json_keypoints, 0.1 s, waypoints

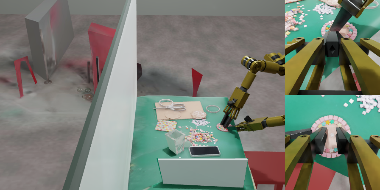R 644 -149 21, 40 17 -90, 40 -92 0, 19. L 617 -106 23, 64 -57 -52, -67 -74 0, 0. Camera 1068 1618 1117, 3 -89 -46, -100 -3 0
{"right": {"points": [596.0, -169.8, 129.0, 635.9, -131.5, 20.8, 651.4, -166.9, 20.9]}, "left": {"points": [540.3, -37.6, 85.1, 609.9, -113.7, 23.0, 623.3, -98.9, 23.0]}}

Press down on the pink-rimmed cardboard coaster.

{"right": {"points": [598.2, -169.3, 138.9, 638.1, -130.1, 30.9, 654.1, -166.8, 30.9]}, "left": {"points": [541.0, -37.9, 91.8, 610.0, -113.7, 28.7, 623.5, -99.0, 28.9]}}
